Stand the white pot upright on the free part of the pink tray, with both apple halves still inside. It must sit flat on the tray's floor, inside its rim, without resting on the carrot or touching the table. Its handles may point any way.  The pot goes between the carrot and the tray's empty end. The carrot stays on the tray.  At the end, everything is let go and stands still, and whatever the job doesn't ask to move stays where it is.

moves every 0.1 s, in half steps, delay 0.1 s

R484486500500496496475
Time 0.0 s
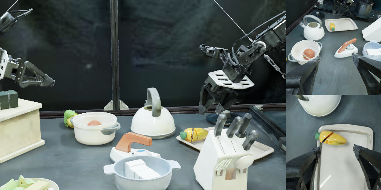C516 R541589526451582530573519566059 L448560492587533537542489410059

R470474499499494492475
R434440500499488488485
R407418499500482482500
R385402499500478480500
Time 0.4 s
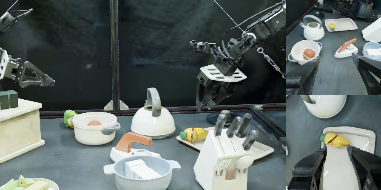C516 R535584525457586527571515569035 L447560492587533537542489410059

R375398498499476478500
R363418502497474477500
R354440507497474477500
R354476529495474477500
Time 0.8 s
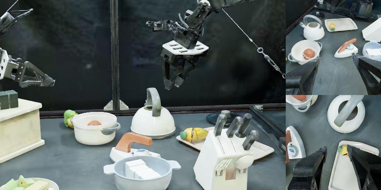C516 R513571525468593520562505578035 L447560492587533537542489410059

R356498548494474479500
R364522563494476481500
R373534572494478483500
R396540564493482489500
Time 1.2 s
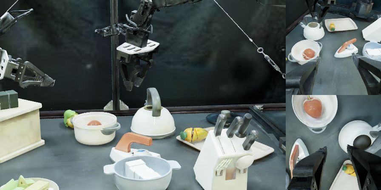C516 R489576532481597511548499588035 L447560492587533537542489410059

R413538554495486493500
R441526539498492500500
R461516526
R478496518503500506500
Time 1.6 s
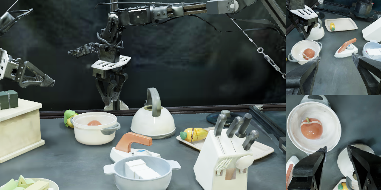C516 R476588539488599506540499592035 L447560492587533537542489410059

R488480515503502508500
R490470513503500508500
R493466511503500508500
R493466511501502508500
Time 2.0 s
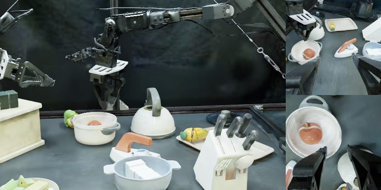C516 R475590539488599506540499592035 L447560492587533537542489410059

R493466511503502508500
R493468509503500506500
R495470507503500506500
R496474504
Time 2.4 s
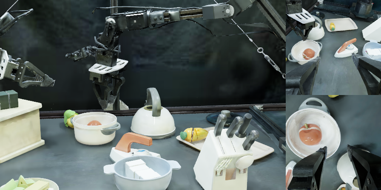C516 R474589540487599507540499591035 L447560492587533537542489410059

R498480502
R500492502
hold
hold
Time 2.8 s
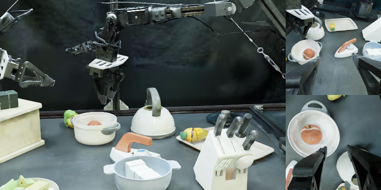C516 R474586541485599507540499591035 L447560492587533537542489410059

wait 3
R498522504
R493542507
R493574509498500498500
R495604507497500494500
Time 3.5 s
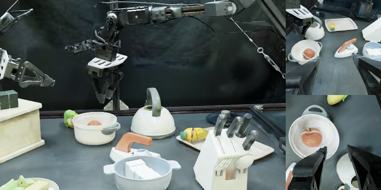C516 R472587542482598509540499592035 L447560492587533537542489410059

R500606502495500491500
R502590498495500491500
R506564497497500494500
R508546497497500494500
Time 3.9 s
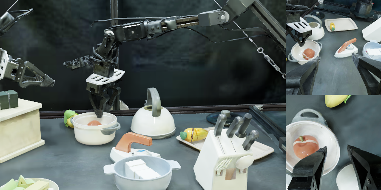C516 R470598543483598508540500592035 L447560492587533537542489410059

R508534497497500494500
R509534493497500494500
R510532497497500494500
R508532497497500494500
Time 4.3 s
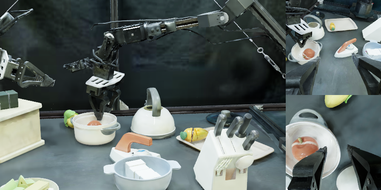C516 R470599543483598508540500592035 L447560492587533537542489410059

R507526495
R506514499
R502506498
R502506498
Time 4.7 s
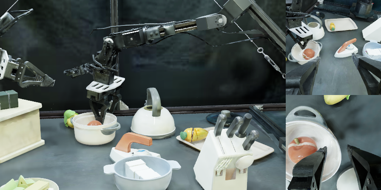C516 R471602543485599507540500592035 L447560492587533537542489410059

hold
R502502500500500500465
R502502500500502500465
R500498500500500500479
